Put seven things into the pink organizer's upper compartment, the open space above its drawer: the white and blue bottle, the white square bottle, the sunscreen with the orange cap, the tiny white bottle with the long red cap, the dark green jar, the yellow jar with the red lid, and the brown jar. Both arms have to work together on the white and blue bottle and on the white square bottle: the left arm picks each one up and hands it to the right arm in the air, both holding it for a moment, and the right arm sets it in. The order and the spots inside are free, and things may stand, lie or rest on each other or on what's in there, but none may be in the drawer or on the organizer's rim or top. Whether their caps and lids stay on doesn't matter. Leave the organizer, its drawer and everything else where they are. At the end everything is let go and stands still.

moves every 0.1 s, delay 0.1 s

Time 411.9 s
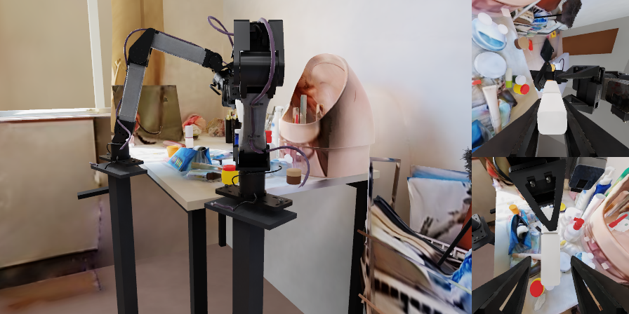C512 R504524536490560580599500512057 L503522546535543417506410456027

R500505510
R500505508501499500500
R499507507
R499508506499499500500
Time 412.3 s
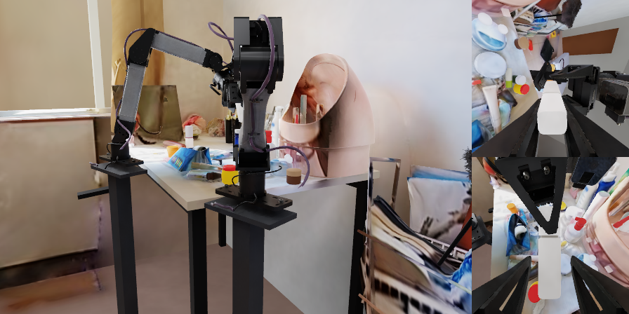C512 R504526539490560579599500512057 L503522546535543417506410456027

R499510505
R499507504499499499460
R500504503500499499460
R500502502501499499476
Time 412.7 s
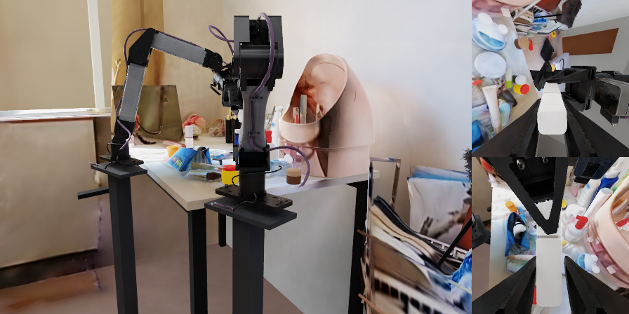C512 R504528539490562578599501512034 L503522546536543417505410456027

R500502502501499499486
R500502502501499499486
R500501502501499499486
R500501502
R500501502
R500501502
R500501502
R500501502
R500501502
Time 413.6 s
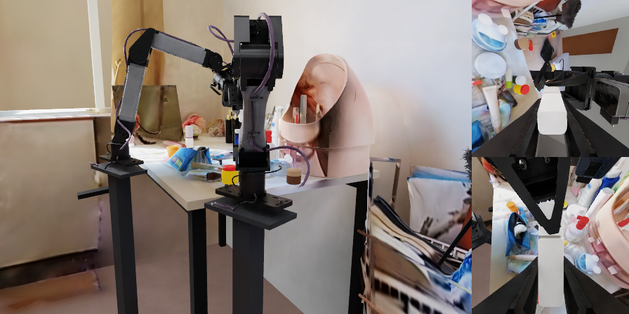C512 R504529540490562578599501512029 L503522546536543417505410456027

R501501502
hold
hold
hold
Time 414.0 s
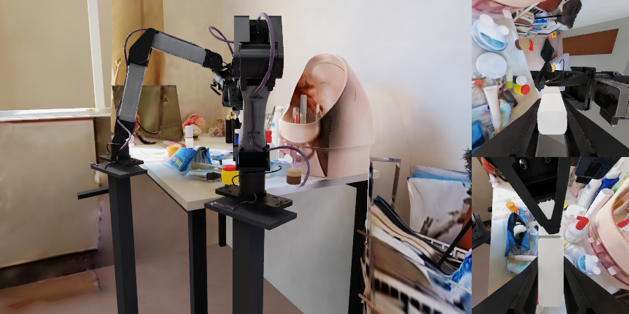C512 R504529540490561578599500512029 L503523546536543417506410456027

hold
L500499499500501500530
L500499499500501500530
L500500499500501500520
